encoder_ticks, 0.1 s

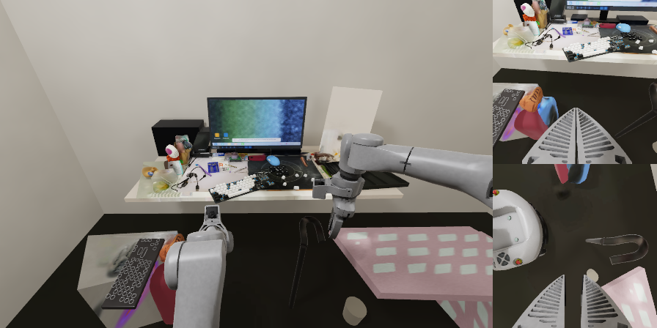R joints 25 -52 -85 -93 1 -57 77, 545 -279 101, 0 0 -100, 96 -28 0, 30. L joints 64 -23 20 -136 30 79 3, 522 126 109, 72 7 -69, 10 -99 0, 0. Base. Camera 46 25 668, 87 1 -50, 0 -100 -1
2331,1458,1076,986,2056,1398,2929,30,2777,1782,2272,496,2392,2946,2083,0,0,0,2048

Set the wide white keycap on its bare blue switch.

2331,1458,1076,986,2056,1398,2929,30,2777,1782,2272,496,2391,2946,2083,0,10,1,2048
